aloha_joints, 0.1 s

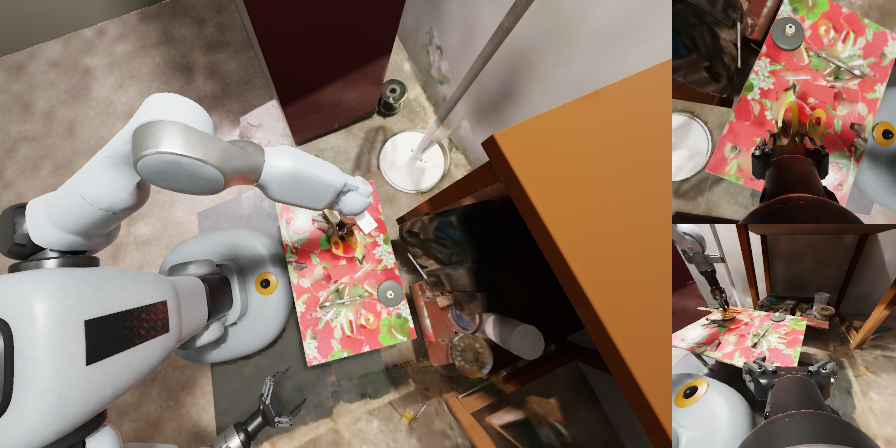R joints -120 74 70 137 20 -32 -36, 300 -317 135, 78 23 -59, 29 -96 0, 102. L joints 133 83 -46 -67 -102 23 42, 572 130 69, -3 -15 -99, -91 -40 9, 46. Camera 504 40 888, 4 14 -99, 97 -23 0
[2.328, 1.451, -0.799, -1.174, -1.778, 0.394, 0.735, 0.45, -2.094, 1.294, 1.227, 2.389, 0.344, -0.567, -0.626, 1.00]

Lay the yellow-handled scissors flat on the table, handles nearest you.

[2.338, 1.423, -0.867, -1.186, -1.597, 0.336, 0.778, 0.01, -2.094, 1.294, 1.227, 2.389, 0.344, -0.567, -0.626, 1.00]
